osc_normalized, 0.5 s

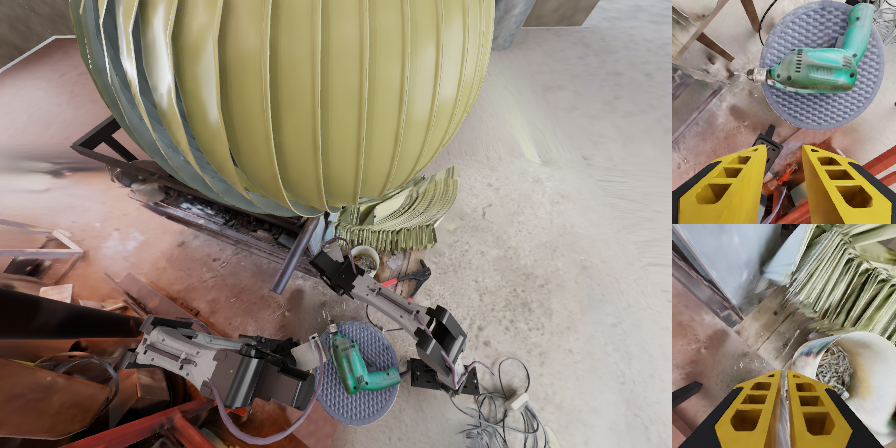R 310 64 111, 54 9 -84, 44 -88 18, 4. L 8 123 214, 16 -27 -95, -85 -52 1, 30. Camera 53 5 887, 48 11 -87, 12 -99 -6

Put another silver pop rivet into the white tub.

[0.175, -0.486, -0.135, -0.125, 0.409, 0.146, 1.00, 0.000, 0.000, 0.000, 0.000, 0.000, 0.000, 0.35]
